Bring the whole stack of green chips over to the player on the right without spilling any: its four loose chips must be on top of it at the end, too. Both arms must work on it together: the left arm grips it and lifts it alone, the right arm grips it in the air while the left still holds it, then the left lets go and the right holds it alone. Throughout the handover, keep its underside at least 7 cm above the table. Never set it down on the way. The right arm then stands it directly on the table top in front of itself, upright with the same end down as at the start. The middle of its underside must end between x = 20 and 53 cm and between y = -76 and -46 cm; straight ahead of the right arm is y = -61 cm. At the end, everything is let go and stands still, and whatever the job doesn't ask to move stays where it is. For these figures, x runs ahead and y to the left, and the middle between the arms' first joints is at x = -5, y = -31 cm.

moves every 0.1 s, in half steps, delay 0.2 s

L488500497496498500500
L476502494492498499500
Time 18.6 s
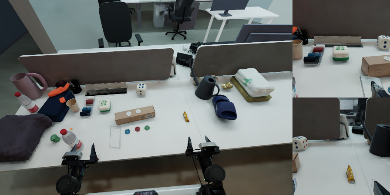C547 R565665330494497600600500506089 L415666320495498600600499505089

L451502489482496498495
L435502486474496498495
L411508482466496497492
L399512481460498496494
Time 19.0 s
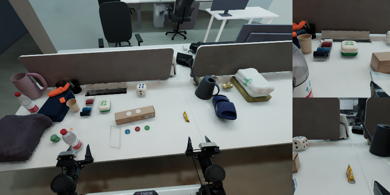C547 R565665330494497600600500506089 L404667318487509599599499513085

L389512484460500496493
L385514487462502496500
L380522491464500499500
L378526497466500499500
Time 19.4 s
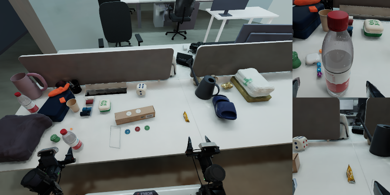C547 R565665330494497600600500506089 L381670314482536592598498520076

L386540515468500497500
L389550532468500497500
L411560550472500497494
L430562564476500498494
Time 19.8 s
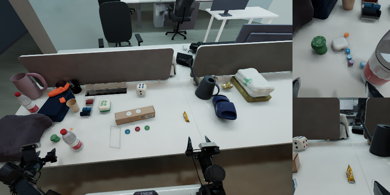C547 R565665330494497600600500506089 L358678317483557581598498522076

L454554562482498498495
L465542555486498499500
L478526538492498499500
L487516527
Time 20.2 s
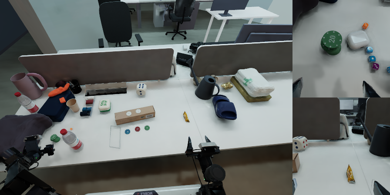C547 R565665330494497600600500506089 L348690328485568572598499521069

L493504513
L495498508
L496494504
L498494502
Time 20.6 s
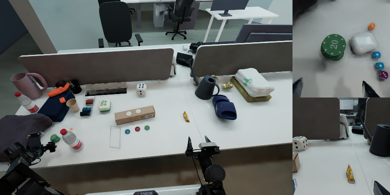C547 R565665330494497600600500506089 L347693331485570570598499522069

L498496502
L500496502
L500496502
L500496502
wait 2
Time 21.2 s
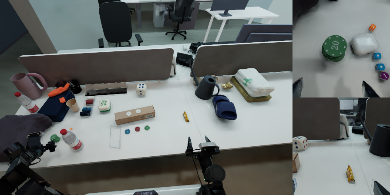C547 R565665330494497600600500506089 L346692331485569571598499522069

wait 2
L497506510
L494514520
L488530539
L483542551
L481544550498498502495
L484542547498498502495
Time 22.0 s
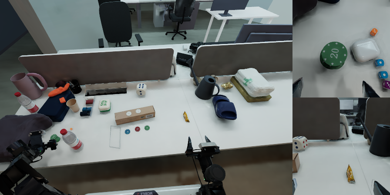C547 R565665330494497600600500506089 L345697338486569571598498521069

L486536537500498502494
L489532529
L490522519
L493514513
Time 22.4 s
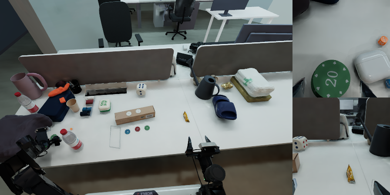C547 R565665330494497600600500506089 L343704346486569571598498521062

L495508506
L496504502
L496502498498498502464
L498504498498498500464
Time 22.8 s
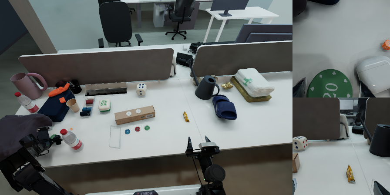C547 R565665330494497600600500506089 L342706347486569571598499521061

L498504498498498500478
L500504498498498500487
L500504498498498500487
L500504498498500500487
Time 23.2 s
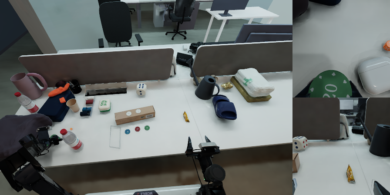C547 R565665330494497600600500506089 L342706347485569571598499521039

L500504498
L500504498
L500504498
L500504498
L500504498
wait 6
R498500500500498500500 L500490498
R496502502498496500500 L500480498
R490502503498492500500 L500454498
R486502503498488500500 L502428502
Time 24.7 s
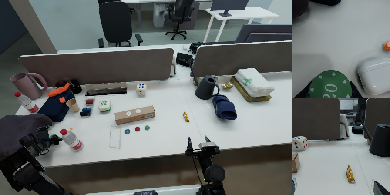C547 R565665330493498600600500507089 L342706347485570570598499522039

R480500504498484500500 L501386510506504503490
R475500506496480500500 L500360516510508505490
R469500505496474500495 L508344517510512505490
R465496505496472500495 L517342516508514503490
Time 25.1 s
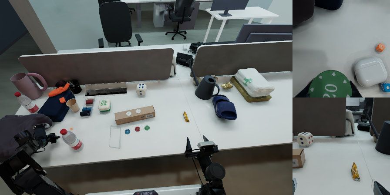C547 R562667331485502599599500515089 L342692347486572567598499522039

R457498508494468497495 L539344518508520501490
R453500510494464497500 L558350520508526499490
R449500509496460496495 L598376521508536499490
R447498509496458496500 L627400522508542499490
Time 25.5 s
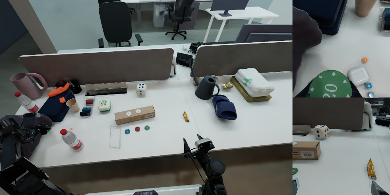C547 R555670332467509594594501533082 L345666349491572568599500514039

R443498511497456494500 L647428522508546499490
R443500511497456494500 L651442522510546499490
R441504511497456492495 L651458520510544499490
R439504508499456492495 L653470518510544499490
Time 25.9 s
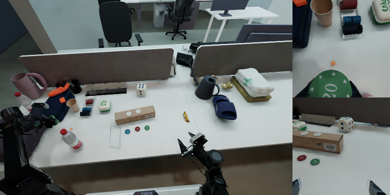C547 R546672335444516582583502556079 L370654352509573568599499488039

R439504508499456492495 L651480514510544497490
R441506509499454492500 L650484512510546497490
R439508510499454492500 L650492506510546497490
R437512508497454492500 L650498502510548497490
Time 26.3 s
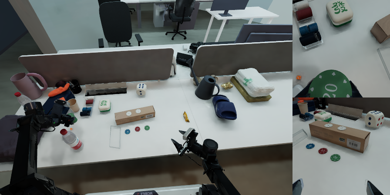C547 R535674337426522563565502576073 L397654354527573563593498463039

R437514506497456492495 L649502500513548495490
R439516504497456490495 L647504500513548495490
R437518504497454490495 L645506496513548495490
R437518504497454492500 L645508492513550493490
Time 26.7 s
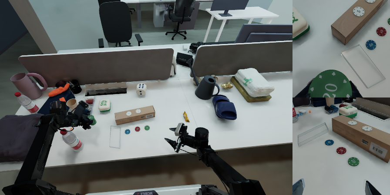C547 R524677341413528540542501591068 L424660353544573552578497438039

R440518502497458492500 L644516489511550493490
R444516501497460494500 L644520489511550493490
R450514497497464494500 L644524487509552491490
R456512496496466496500 L644522485509552491490
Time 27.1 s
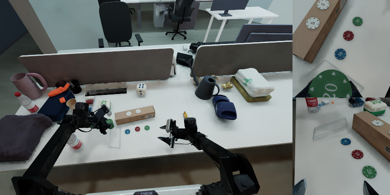C547 R512680344408535517518500598066 L450667350558573536556497417039

R462508494498470498500 L636522483509550489490
R466506495498474498500 L632516482509546489490
R472504493498478500500 L612506488509540489490
R477502492496482500500 L593502491507534489490
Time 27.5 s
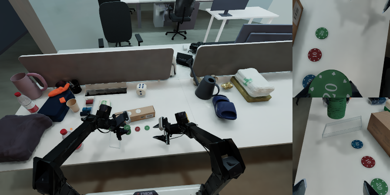C547 R505683345408539501501500600066 L474677345566573517528497404039

R483500490496486502500 L569494492507526487490
R487498491498488502500 L553488495505518486490
R493496491498492504500 L534478497505512486490
R497494492496496504500 L522474500505508488490
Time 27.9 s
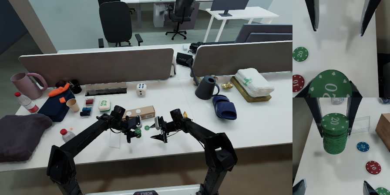C547 R502684346409541493493500600066 L486682343568573507513497401039

R497492492496496504500 L516472501505506488490
R497492492496496504500 L516474500505504488490
R497494492496498504500 L514474499503504488490
R497494492496498504500 L516474500503504488490
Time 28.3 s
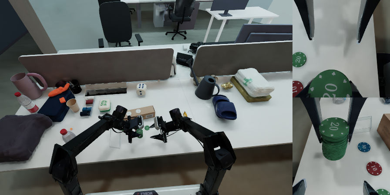C547 R502684346409541493492500600066 L487682344568573506512498401039

R499496494 L512478499503502490490
R498496496 L508484501503502494490
R500498498 L504490500
L502496500
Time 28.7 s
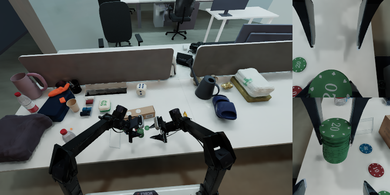C547 R501684345409540491491501600066 L489679344571570506510499401039

hold
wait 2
R494500499
R486500499
R470504499502500500495
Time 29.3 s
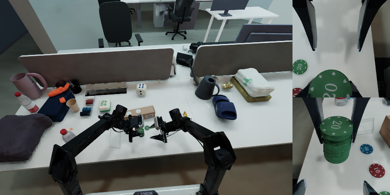C547 R501684344409540491491502600066 L489679344572569506510499400039

R460506500502500500495
R458508502
R459512504
R465510505
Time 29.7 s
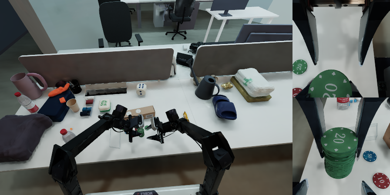C547 R494683343408538489489501599062 L489679344572569506510499400039

R471510507502504496500
R483508508
R489508509502504496500
R495504510
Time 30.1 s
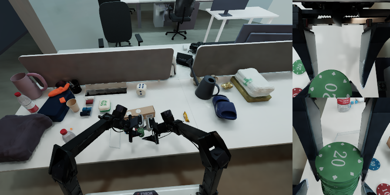C547 R489684342408539489489502599062 L489679344572569506510499400039

R497504510
R499504510
R499506508
R499506508502504498464
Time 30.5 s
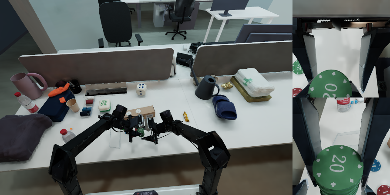C547 R488684342408539489489502599062 L489679344572569506510499400039

R499504506502504498464
R500504504502502498477
R502504502500502498487
R502504502500502498487
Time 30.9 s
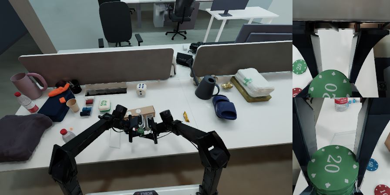C547 R488684343408539490490501599039 L489679344572569506510499400039

R502504502500502498487
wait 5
L500498500500500500526
L500500500500500500526
R498494496 L498502498500498500518
R495484493499494508490 L496506500
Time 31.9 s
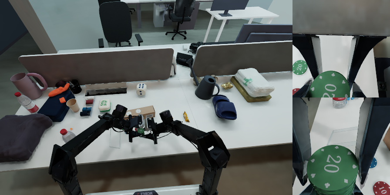C547 R489687344410543493493501600039 L489678344573568506509499400061

R495484493499494508490 L496506500
R495486493499494508490 L496504502
R496490498501496506490 L496504502
R508494501502500502490 L492500499
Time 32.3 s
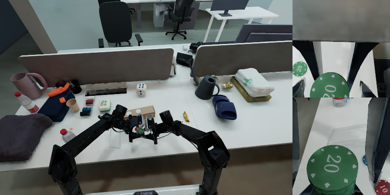C547 R488686343409541491491502600039 L489678344573568506510499400063

R520496504 L488494499
R546498506500508500490 L478484496
R564498504500510500490 L468476497
R587498510500518500490 L456464494500498500500
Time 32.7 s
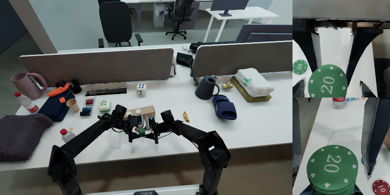C547 R492685344409540493493501600039 L488677343572569506511498401063

R603500516500524500490 L451458491500498498500
R616506525500534502490 L443456487500494498506
R620512529502542502490 L439458484500492498506
R619516541502552500490 L437464482498490498505
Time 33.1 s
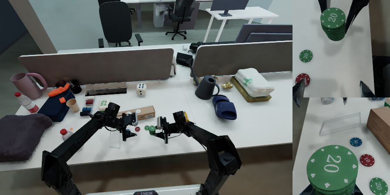C547 R511685348409540509510502599039 L478670343571570510515499401065

R616520553502560500490 L439470482498488498500
R611538561502566498490 L447478483498488498500
R605554562502568498490 L459482484498490498500
R581566554502556498490 L473488489498494498500
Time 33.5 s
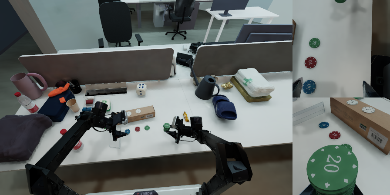C547 R533690356417539540545502590039 L466663341570569517524500403070

R564574544502544498490 L483494490
R540570528502528496490 L493498493
R526562519504518496490 L498500496
R515540513504510496490
